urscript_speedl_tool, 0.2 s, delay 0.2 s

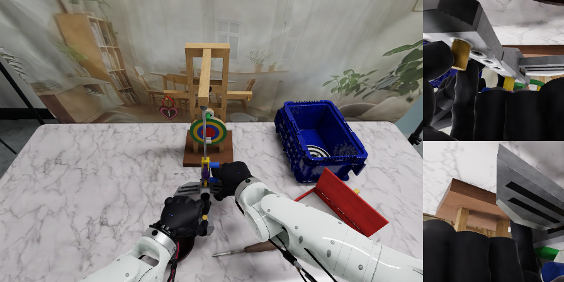R 25 628 389, -51 86 5, 0 6 -100, 46, tips -26 -125 202, -13 -181 197, -30 -138 94, -13 -137 83, 2 -129 80. L -12 603 275, 70 71 9, -1 -11 99, 13, tips -27 156 182, -17 164 176, -29 139 86, -18 136 76, 1 131 70. Camera 708, 0 73 68, 100 0 0

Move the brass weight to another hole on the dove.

speedl(in_tool([0.000, 0.000, 0.000, 0.00, 0.00, 0.00]), a=5) # right
rq_move(255) # right
set_thumb([0.000, 0.000, 0.000]) # right
set_index([0.000, 0.000, 0.000]) # right
set_middle([0.000, 0.000, 0.000]) # right
set_ring([0.000, 0.000, 0.000]) # right
set_little([0.000, 0.000, 0.000]) # right
speedl(in_tool([-0.013, 0.007, -0.013, 0.10, 0.02, -0.10]), a=5) # left
rq_move(255) # left
set_thumb([0.000, 0.000, 0.000]) # left
set_index([0.000, 0.000, 0.000]) # left
set_middle([0.000, 0.000, 0.000]) # left
set_ring([0.000, 0.000, 0.000]) # left
set_little([0.000, 0.000, 0.000]) # left
